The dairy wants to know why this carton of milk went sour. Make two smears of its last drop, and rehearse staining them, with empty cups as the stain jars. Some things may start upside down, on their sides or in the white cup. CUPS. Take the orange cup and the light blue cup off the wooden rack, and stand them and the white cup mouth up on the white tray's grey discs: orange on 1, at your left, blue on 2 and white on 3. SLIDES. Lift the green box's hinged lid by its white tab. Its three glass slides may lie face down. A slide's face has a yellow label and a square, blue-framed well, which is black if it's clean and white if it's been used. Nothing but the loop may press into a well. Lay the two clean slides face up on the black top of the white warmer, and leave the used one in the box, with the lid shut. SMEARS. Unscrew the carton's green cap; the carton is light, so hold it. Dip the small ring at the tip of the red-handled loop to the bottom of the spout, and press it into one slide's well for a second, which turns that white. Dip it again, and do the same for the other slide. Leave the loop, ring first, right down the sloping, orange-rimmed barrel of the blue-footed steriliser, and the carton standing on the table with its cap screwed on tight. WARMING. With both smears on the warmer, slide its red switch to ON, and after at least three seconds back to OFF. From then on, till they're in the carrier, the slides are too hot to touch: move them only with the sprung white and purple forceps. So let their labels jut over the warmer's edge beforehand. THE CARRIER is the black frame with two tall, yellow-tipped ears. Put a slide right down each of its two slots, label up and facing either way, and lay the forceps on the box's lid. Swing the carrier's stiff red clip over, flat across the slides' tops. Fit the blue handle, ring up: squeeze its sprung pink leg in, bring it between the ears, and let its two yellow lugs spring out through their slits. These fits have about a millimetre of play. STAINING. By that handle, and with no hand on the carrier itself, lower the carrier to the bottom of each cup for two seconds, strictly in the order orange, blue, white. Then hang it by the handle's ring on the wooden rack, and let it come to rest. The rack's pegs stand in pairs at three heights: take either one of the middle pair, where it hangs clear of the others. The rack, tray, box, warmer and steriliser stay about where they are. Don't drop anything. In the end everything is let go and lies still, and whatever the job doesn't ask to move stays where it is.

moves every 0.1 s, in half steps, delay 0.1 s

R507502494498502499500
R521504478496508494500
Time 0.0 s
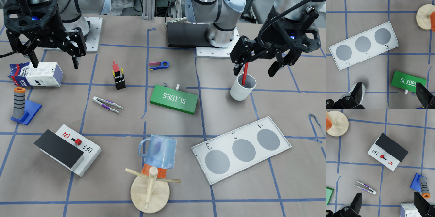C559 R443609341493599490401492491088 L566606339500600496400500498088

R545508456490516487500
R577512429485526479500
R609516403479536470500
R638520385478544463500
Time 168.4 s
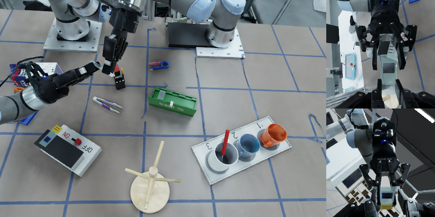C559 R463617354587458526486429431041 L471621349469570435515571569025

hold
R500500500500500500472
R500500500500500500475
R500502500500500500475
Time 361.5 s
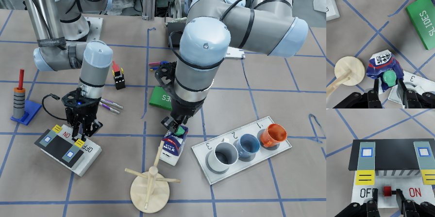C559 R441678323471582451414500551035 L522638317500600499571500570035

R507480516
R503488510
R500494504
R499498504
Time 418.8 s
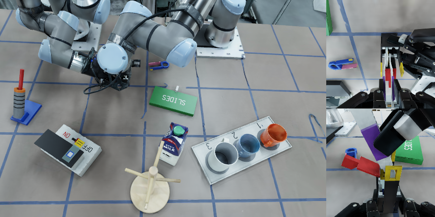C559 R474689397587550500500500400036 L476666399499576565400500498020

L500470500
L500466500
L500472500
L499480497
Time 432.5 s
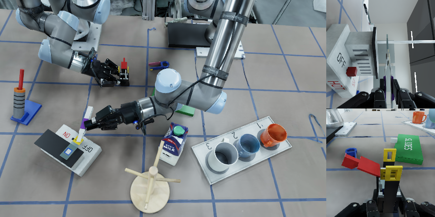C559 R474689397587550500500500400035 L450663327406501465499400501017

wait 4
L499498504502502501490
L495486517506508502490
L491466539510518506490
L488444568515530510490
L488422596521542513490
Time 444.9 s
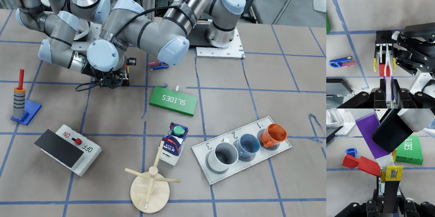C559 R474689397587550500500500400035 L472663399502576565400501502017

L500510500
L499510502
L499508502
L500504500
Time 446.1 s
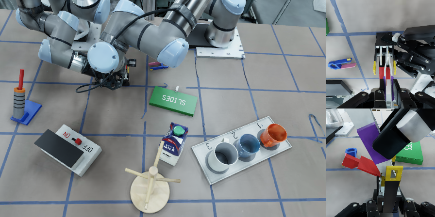C559 R474689397587550500500500400035 L472665399502576565400501502025

L500500500500500500489
L500500500500500500489
L500500500500500500489
hold
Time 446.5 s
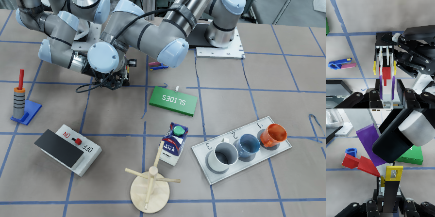C559 R474689397587550500500500400035 L472665399502576565400501502028

hold
hold
hold
hold
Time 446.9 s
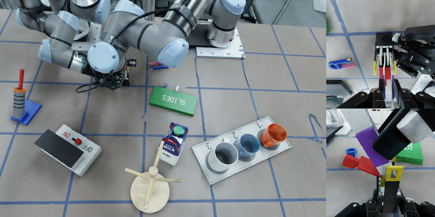C559 R474689397587550500500500400035 L472665399502576565400501502021

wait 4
L500488500
L500476500
L500476500
L498468499
L498464499
L498470499
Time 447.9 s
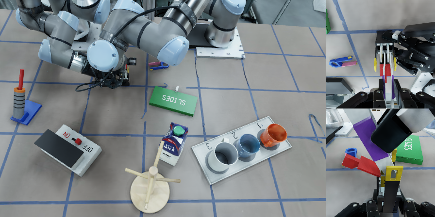C559 R474689397587550500500500400035 L473663399503576565400501502021

L498478499
L498484499
L498490499
L498492499
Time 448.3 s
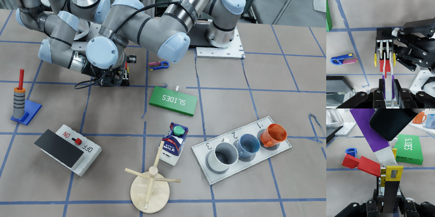C559 R474689397587550500500500400035 L473660399503576565400501502021

L498494499
L498496499
hold
hold
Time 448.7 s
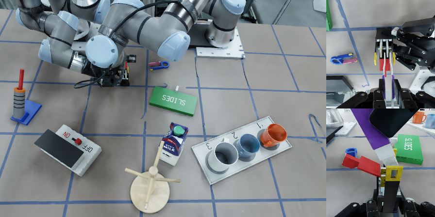C559 R474689397587550500500500400035 L472659399503576565400501502021

hold
L500488500500500500480
L500476500500500500480
L500466500500500500480
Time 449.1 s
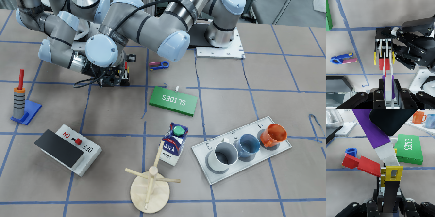C559 R474689397587550500500500400035 L472659399502576565400501502021

L500470500
L500466500500500500485
L500462500500500500485
L500462500500500500485
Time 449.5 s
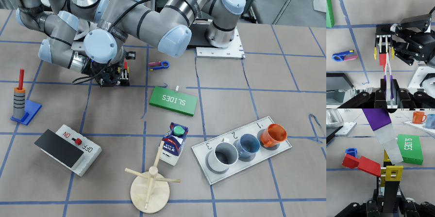C559 R474689397587550500500500400035 L472654399502576565400501502016

L500472500
L500482500
L500490500
L502496501
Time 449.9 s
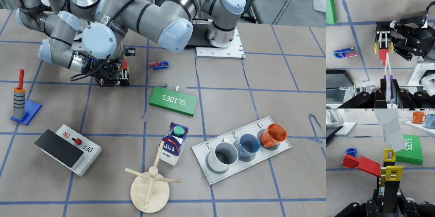C559 R474689397587550500500500400035 L472651399502576565400501502016

hold
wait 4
L508508497497500497490
L525522486487496490490
L549540468469490479490
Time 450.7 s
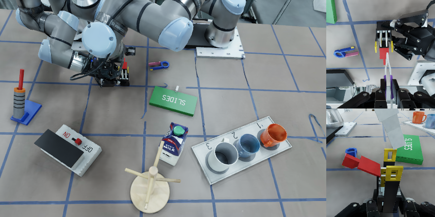C559 R474689397587550500500500400035 L473651399503576564400501502016

L575558446450482469490
L600568428432472460490
L617568411419462455490
L624560403410452456490
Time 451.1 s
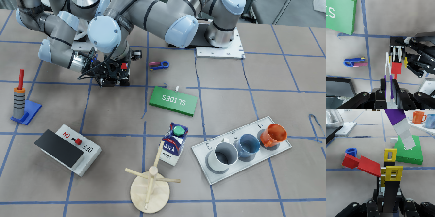C559 R474689397587550500500500400035 L482658393510588547401515493016

L622546404410448462490
L609530414417450470490
L585516432435460479490
L556506456456472487490
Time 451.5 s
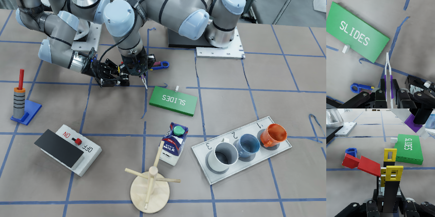C559 R474689397587550500500500400035 L495664383517597519407523470016

L534502473473484492490
L517500485486492497490
L507500492494496498490
L503500497
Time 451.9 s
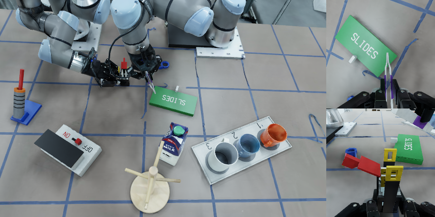C559 R474689397587550500500500400035 L500664379520598507412521458016

hold
hold
L506506496496496499490
L524524488485488494490
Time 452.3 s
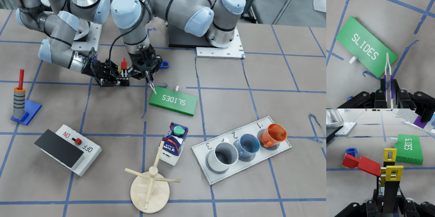C559 R474689397587550500500500400035 L501664378521598506412521458016

L553544476471476486490
L582564466456462481490
L610574462440450476490
L628572465432444475490
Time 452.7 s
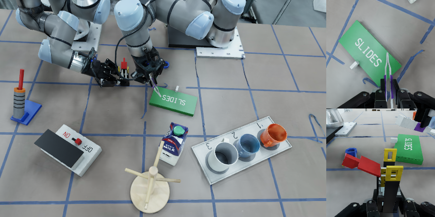C559 R474689397587550500500500400035 L506669376525597498417521448016

L634562471429442478490
L624546480434446482490
L599530488447458488490
L567516494462472492490
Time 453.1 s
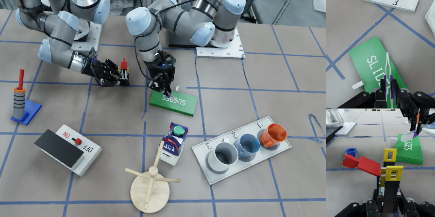C559 R474689397587550500500500400035 L521677372537591479434510426016

L539508498478484496490
L520504499488492497490
L508502501494496498490
hold
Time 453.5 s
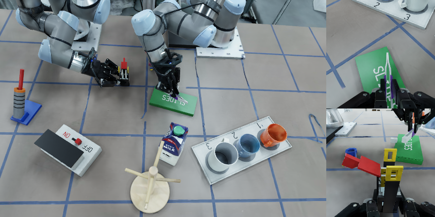C559 R474689397587550500500500400035 L528678371542586472441502419016

hold
hold
hold
hold
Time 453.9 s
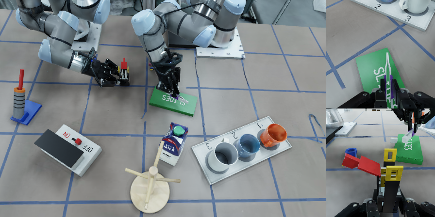C559 R474689397587550500500500400035 L528678371542586471442501419016

L500508500
L500512500
L500516500
L500518500
L500520500
L500518500
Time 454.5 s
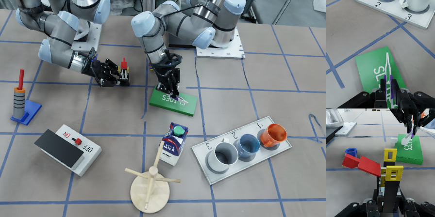C559 R474689397587550500500500400035 L528680372542586471442502419016

L500518500
L500514500
L500512500
L500512500
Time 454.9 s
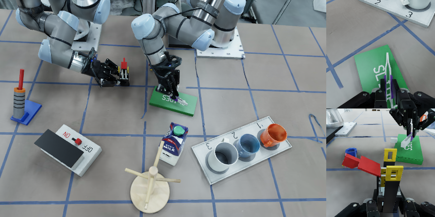C559 R474689397587550500500500400035 L528682372542586471442502419016

L500510500
L500510500
L501510498
L501508498
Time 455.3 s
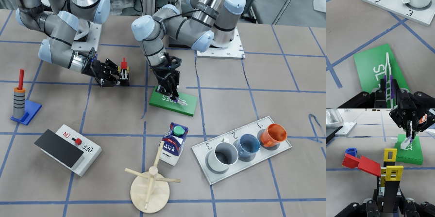C559 R474689397587550500500500400035 L528683372542586471442502419016

L501508498
L500508500
L500508500
L500508500
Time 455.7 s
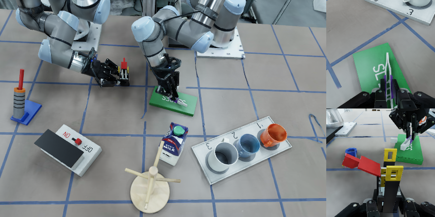C559 R474689397587550500500500400035 L528684372542586471442502419016

L500508500
L501508498
L501508498
L500508500
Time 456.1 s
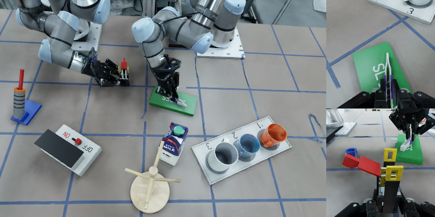C559 R474689397587550500500500400035 L528685372542586471442502419016

L500506500
L500504500
hold
hold
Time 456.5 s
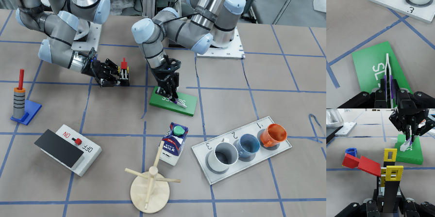C559 R474689397587550500500500400035 L528686372542586471442502419016

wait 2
L502500501502500501529
L503500499502500501529
L503500499500500500529
L502498501500500500529
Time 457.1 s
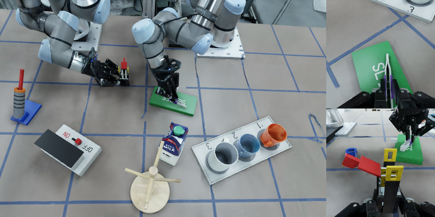C559 R474689397587550500500500400035 L528686372542586472442502419018

L497488503500500500524
L491476505500500500507
L488466508
L484458509
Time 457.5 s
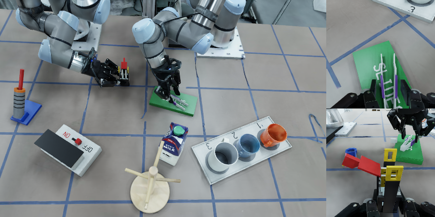C559 R474689397587550500500500400035 L528686372542586472442502419045

L482454508
L482452508
L480450507
L483458506
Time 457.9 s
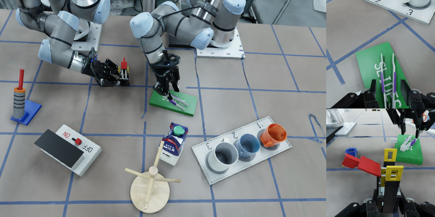C559 R474689397587550500500500400035 L526681373542586472442502419045

L487468506
L490480503
L493486502
L496492499
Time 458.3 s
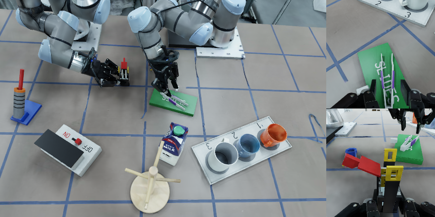C559 R474689397587550500500500400035 L525677374542586472442502419045

L496494499
L498496499
hold
hold
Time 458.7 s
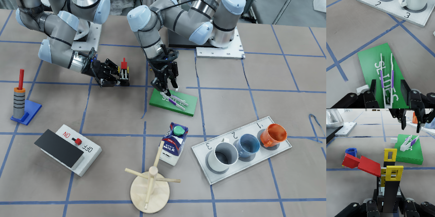C559 R474689397587550500500500400035 L524676374542586472442502419045

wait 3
L484496507500506500500
L440482526499524502500
L381462561499550502500
L320440603499578502500
L273422649497600503500
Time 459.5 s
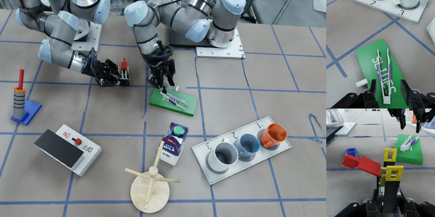C559 R474689397587550500500500400035 L518674377539586468435502424045

L313434630497584501500
L306426660497590501500
L316424677497590501500
L359440644497572501500
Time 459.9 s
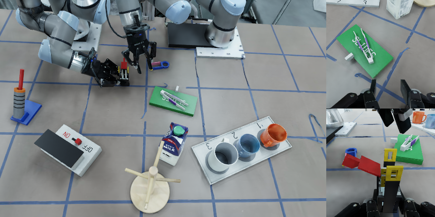C559 R474689397587550500500500400035 L494666393524586455411500454045

L371442647497568501500
L404454619497554501500
L434466586497538501500
L459478555499524502500
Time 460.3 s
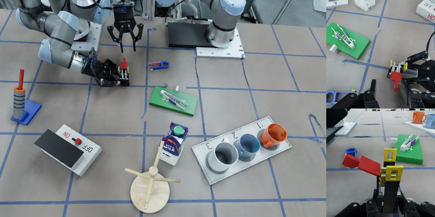C559 R474689397587550500500500400035 L476658412508586449401500484045

L479488531500514500500
L490494515500506500500
L495498507
L497498503
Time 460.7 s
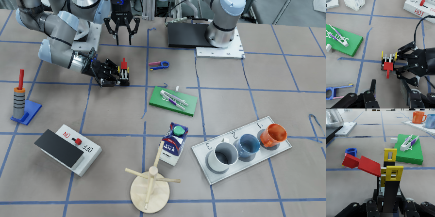C559 R474689397587550500500500400035 L474657416505585448401499489045

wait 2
L498514499500502500500
L497546497500506500500
L495588496500510500500
L499624497500514500500
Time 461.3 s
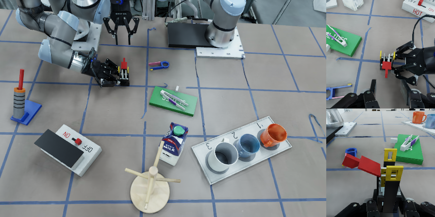C559 R474689397587550500500500400035 L473659416504585448400499491045

L504636500498516499500
L508620501498514499500
L507586503498510499500
L507554503500506500500
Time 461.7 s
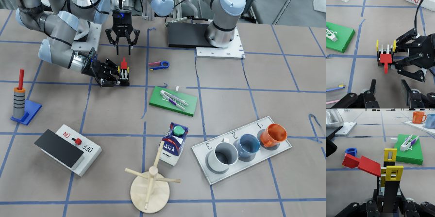C559 R474689397587550500500500400035 L473672416501585447400499496045

L506530502
L504516500
L504510500
L504506500
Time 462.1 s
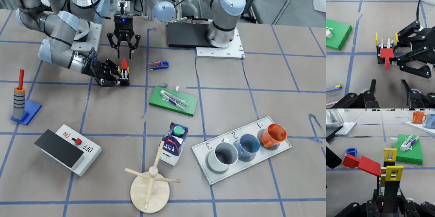C559 R474689397587550500500500400035 L473677416500585447400499498045

L503506499
L503504499
hold
hold
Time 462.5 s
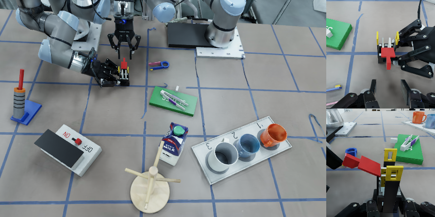C559 R474689397587550500500500400035 L474678416500585447400499498045

hold
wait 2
L499498502500500500460
L499498502500500500460
L499498502500500500460
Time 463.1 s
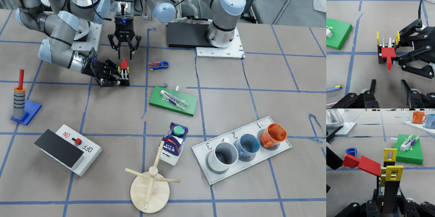C559 R474689397587550500500500400035 L474678416500585447400499498045

hold
L498496499500500500467
L498498499500500500483
L497494490
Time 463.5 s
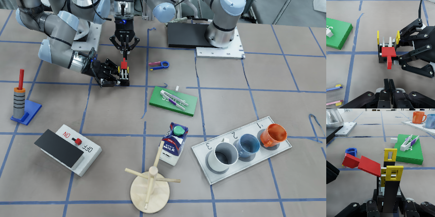C559 R474689397587550500500500400035 L474678416500585448400499498004

L498490482
L501486475
L501484470
L502480473507500498500
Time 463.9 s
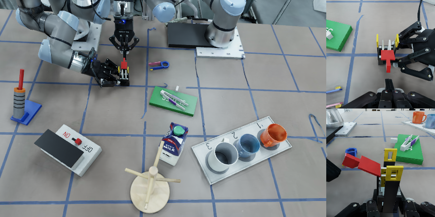C559 R474689397587550500500500400035 L473676414500585447400499498000

L501476477511500500500
L502472479515500500500
L501470481517500500500
L501470481520500499500
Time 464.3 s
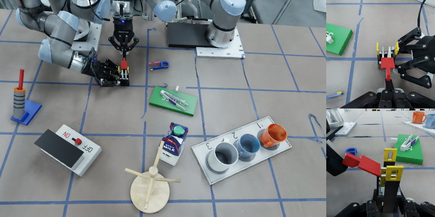C559 R474689397587550500500500400035 L474673411501587451400500498000

L502470479522500500500
L502472479523500501500
L501474477523500501500
L501476475525500501500
